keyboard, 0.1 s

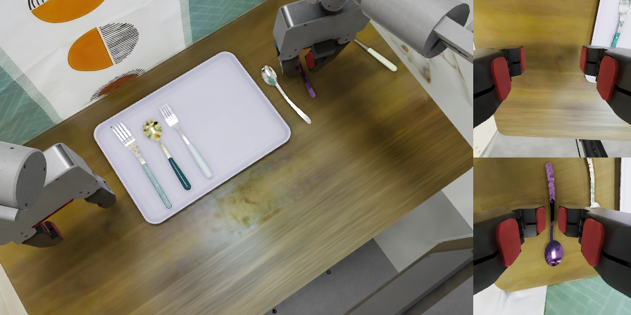R 155 1010 478, -3 100 6, -96 -1 -30, 33. L -310 924 116, 0 100 0, 83 0 56, 106. Camera 1032, 0 97 25, 100 0 0

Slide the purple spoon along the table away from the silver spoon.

R> a1 w1 z17
